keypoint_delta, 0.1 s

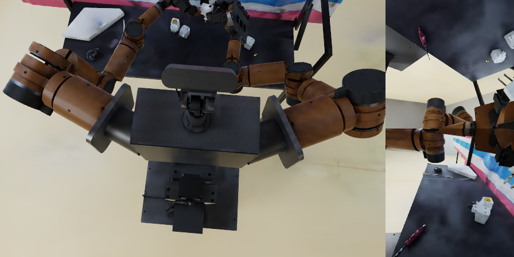R 89 1039 810, -88 40 27, -46 -52 -72, 37, tips -94 -73 149, -104 -124 151, -70 -129 147, -37 -90 43, -19 -109 36. L 40 1038 832, 76 42 -50, 28 48 83, 64, tips -95 71 151, -113 138 155, -89 156 152, -36 90 44, -19 110 34. Camera 1281, 1 96 27, 100 -1 0

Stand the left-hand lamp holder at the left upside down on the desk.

R503498499497497496501502503t500500500i500500500r500500500l500500499 L496495501499498497502502504t500500500i499501500m500500500r500500500l500500500
